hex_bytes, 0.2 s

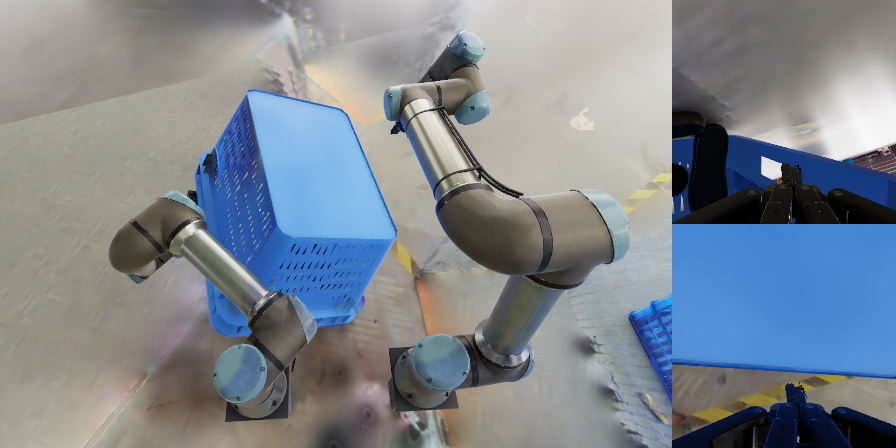R 168 778 794, -39 91 12, -29 -25 92, 1. L -525 1253 903, 51 41 75, -71 -29 64, 1. Camera 1458, -1 85 52, 100 1 0

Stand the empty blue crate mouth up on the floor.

800800800800800800FFF7F180A8318167F2803FA4
